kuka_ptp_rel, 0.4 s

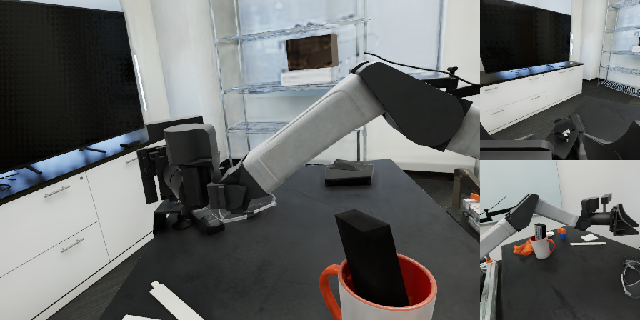R joints -3 155 121 35 54 1, 662 -171 128, 54 -84 1, -84 -54 -2, 72. Camera 416 405 338, 16 -95 -28, -98 -13 -12

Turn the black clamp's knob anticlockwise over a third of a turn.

PTP_REL {A1 -0.04, A2 -0.19, A3 -0.15, A4 -0.30, A5 -0.29, A6 0.34}
